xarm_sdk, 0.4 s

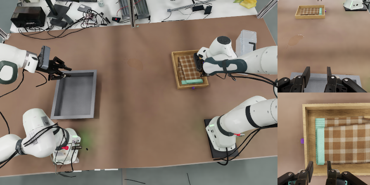R 370 -449 134, 0 1 -100, 100 1 0, 32. L 328 405 354, 0 -71 -71, -100 0 0, 37. Camera -183 30 1201, 38 -2 -92, -8 -100 -1
right.set_servo_cartesian([369.8, -449.3, 133.9, -179.9, -0.4, 90.3])
right.set_gripper_position(311)
left.set_servo_cartesian([328.5, 404.8, 354.3, -179.9, -45.1, -90.0])
left.set_gripper_position(354)

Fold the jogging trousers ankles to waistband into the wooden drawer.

right.set_servo_cartesian([408.7, -471.7, 214.0, -179.5, 0.0, 90.3])
right.set_gripper_position(305)
left.set_servo_cartesian([328.4, 405.0, 354.2, -180.0, -45.1, -90.0])
left.set_gripper_position(345)
